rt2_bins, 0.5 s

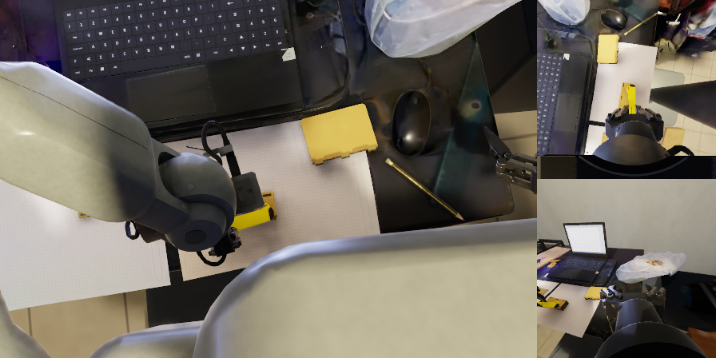R 294 -328 191, 78 24 -59, 27 -96 -3, 89. L 211 58 56, 3 -12 -99, -98 -21 0, 20. Camera 103 13 1071, 16 -2 -99, -11 -99 0

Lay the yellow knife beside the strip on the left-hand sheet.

0 128 128 128 128 128 128 0 128 169 128 129 128 120 229
